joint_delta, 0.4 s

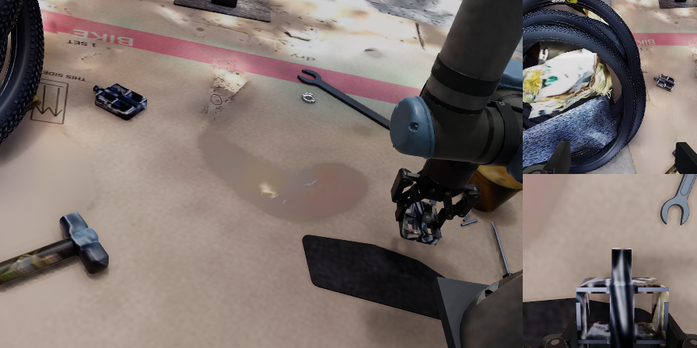R joints -82 -144 -131 4 91 11, 418 -460 89, 0 0 -100, -7 -100 0, 69. L joints -46 -53 -110 -86 72 41, 368 441 749, 48 -1 -88, -1 -100 0, 87. Camera -237 -61 708, 75 -11 -66, 3 -98 20

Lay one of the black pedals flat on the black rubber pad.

R480516439544500516459 L500500500500500500501
